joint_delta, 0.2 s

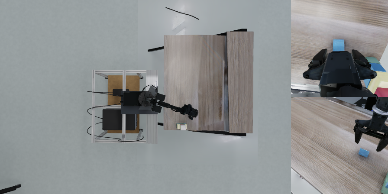R joints -17 8 25 1 56 -28, 283 -81 58, 0 0 -100, 16 -99 0, 50. Camera 55 17 1978, -3 0 -100, 100 1 -3

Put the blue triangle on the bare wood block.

R503505508498487501501
